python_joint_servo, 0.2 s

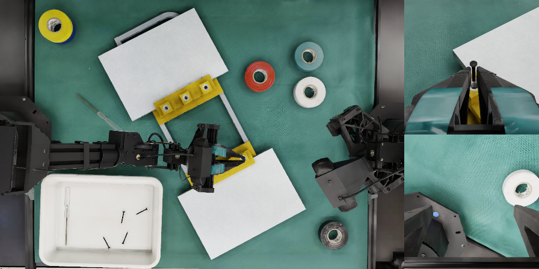R joints -1 -32 36 0 81 -35, 1 -267 220, -1 6 -100, 83 56 2, 70. L joints -4 26 30 0 -37 0, -39 -82 79, -7 -94 -34, -100 7 0, 5. Camera 33 20 884, -2 -2 -100, 2 -100 2
right.servo_j([-0.018, -0.554, 0.628, 0.007, 1.421, -0.616])
right.gripper.move(0.070)
left.servo_j([-0.073, 0.462, 0.524, 0.006, -0.642, -0.002])
left.gripper.move(0.005)

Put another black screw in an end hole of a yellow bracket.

left.servo_j([-0.075, 0.494, 0.519, 0.001, -0.661, -0.007])
left.gripper.move(0.000)
